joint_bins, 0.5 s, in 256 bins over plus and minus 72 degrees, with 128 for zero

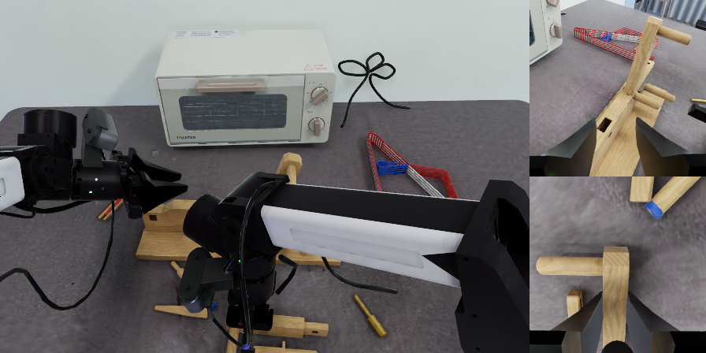R joints 53 126 102 -64 0 -31, 263 38 34, 0 3 -100, 99 -12 -1, 18. L joints 0 103 72 -19 60 38, 419 152 165, 32 -87 -37, -91 -39 14, 32. Camera -38 32 606, 73 -3 -69, -3 -100 0

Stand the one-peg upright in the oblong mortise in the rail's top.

119 106 105 182 99 134 0 130 134 136 110 131 152 106
